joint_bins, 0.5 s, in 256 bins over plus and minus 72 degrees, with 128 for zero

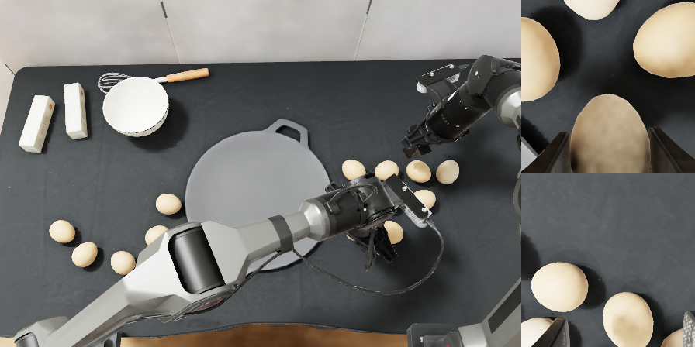R joints -5 112 -77 11 59 -38, 377 -304 88, 0 17 -98, 45 -88 -15, 59. L joints -66 144 -121 3 64 -13, 225 -175 48, 10 -12 -99, -81 -59 -1, 41. Camera -2 -8 866, 38 2 -92, -1 -100 -2

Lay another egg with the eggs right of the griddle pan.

128 128 128 128 128 128 149 129 130 131 128 123 128 90
